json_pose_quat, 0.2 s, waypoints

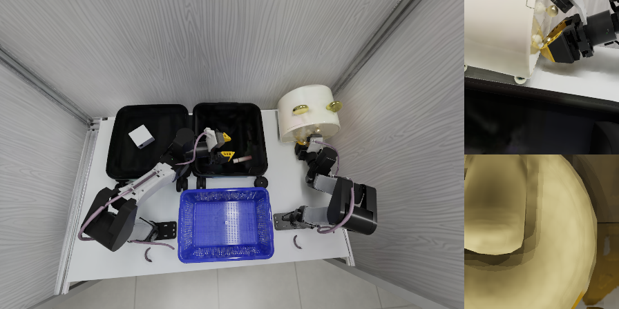R 345 -392 40, 87 -1 -49, -2 -100 -2, 36. L 300 -32 184, 14 -96 -22, -98 -17 12, 56. Camera 58 1 881, 29 -5 -96, -7 -100 4
{"right": {"position": [0.345, -0.392, 0.040], "rotation": [0.002, -0.863, 0.013, -0.505], "gripper": 0.036}, "left": {"position": [0.300, -0.032, 0.184], "rotation": [0.435, 0.621, -0.474, 0.448], "gripper": 0.056}}

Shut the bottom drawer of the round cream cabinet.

{"right": {"position": [0.351, -0.394, 0.047], "rotation": [-0.006, -0.859, 0.012, -0.513], "gripper": 0.037}}
